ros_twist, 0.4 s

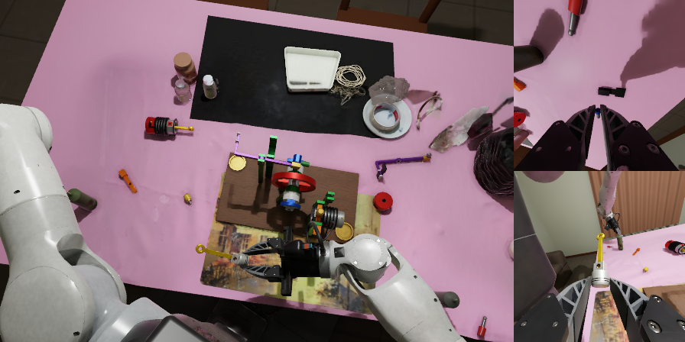R 196 42 169, -50 83 -26, 86 44 -25, 28. L 70 668 73, 38 8 -92, -57 80 -17, 8. Camera 152 -5 960, 28 17 -95, 53 -85 0

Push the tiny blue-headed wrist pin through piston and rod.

right_twist: {linear: {x: 0.000, y: 0.000, z: 0.000}, angular: {x: 0.00, y: 0.00, z: 0.00}}
right_gripper: {position: 0.000}
left_twist: {linear: {x: 0.018, y: 0.000, z: 0.007}, angular: {x: -0.02, y: -0.03, z: 0.06}}
left_gripper: {position: 0.000}
